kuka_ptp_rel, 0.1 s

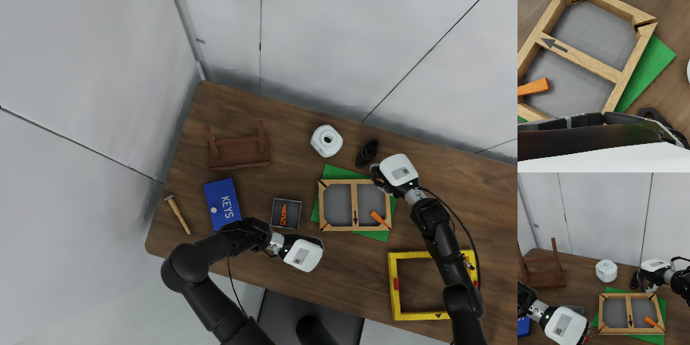R joints -54 -7 35 31 -53 -1 38, 544 48 53, -28 31 -91, 73 69 1, 0, tips -51 143 165, -48 160 162, -38 120 98, -57 127 97, -78 130 93. L joints -64 68 -109 -10 75 -8 44, 295 200 56, 16 -8 -98, -48 -88 0, 15, tips 59 135 170, 56 171 163, 42 123 105, 60 125 99, 80 126 100. Camera 303 350 1218, 14 4 -99, 27 -96 0

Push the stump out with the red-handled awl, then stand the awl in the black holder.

R: PTP_REL {A1 -0.33, A2 0.33, A3 0.05, A4 0.91, A5 -0.03, A6 -0.17, A7 -0.42}
L: PTP_REL {A1 -0.40, A2 -0.08, A3 -0.59, A4 -0.03, A5 -0.15, A6 0.31, A7 0.06}
L: GRIP(0.0)
